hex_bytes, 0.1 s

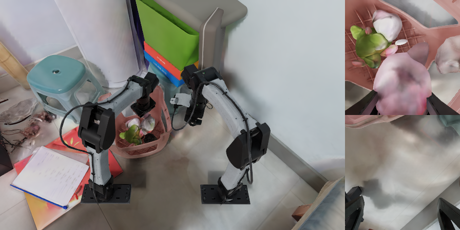R 105 679 429, -2 100 7, 27 -6 96, 90. L -130 791 510, -9 99 12, 72 -2 69, 45. Camera 1014, 1 85 53, 100 -2 0

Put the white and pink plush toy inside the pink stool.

8008008008008008001587CD8259227F78027FEFFF
